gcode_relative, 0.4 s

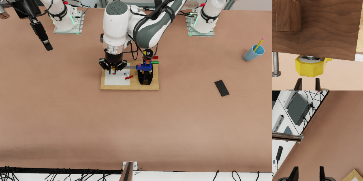R 490 -329 432, 65 28 -71, -50 -54 -67, 35. L 500 -101 234, 18 -17 -97, -4 98 -18, 24. Camera 840 27 936, -32 0 -95, -1 100 0

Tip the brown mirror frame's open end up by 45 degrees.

T1 G91 G1 X5.2 Y-6.3 Z-18.6 A-19.6 B-1.2 C20.4 S35.7
T2 G91 G1 X0.0 Y0.0 Z0.0 A0.0 B0.0 C0.0 S23.4
